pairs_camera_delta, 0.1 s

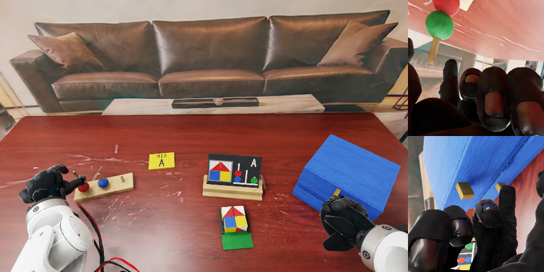R 351 216 526, 68 40 62, 38 53 -76, 24, tips -52 -138 167, -25 -167 160, -30 -151 102, -14 -149 95, -3 -130 70. L -376 121 642, 19 -12 97, -92 -37 14, 43, tips -35 129 203, -16 173 194, -1 133 118, 2 131 100, 14 126 83. Camera 616, 0 -73 -68

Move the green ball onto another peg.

R: position x=+0 y=-1 z=+0 rotation rx=+0.2 ry=+0.0 rz=-0.1 grip=+4 thumb thumb_x=+1 thumb_y=+0 thumb_z=+0 index index_x=+0 index_y=+1 index_z=+0 ring ring_x=+0 ring_y=+0 ring_z=+0 | L: position x=+1 y=+0 z=+2 rotation rx=+0.0 ry=+0.2 rz=-0.2 grip=-1 thumb thumb_x=+0 thumb_y=+0 thumb_z=+0 middle middle_x=+0 middle_y=+0 middle_z=+0 little little_x=+0 little_y=+0 little_z=+0
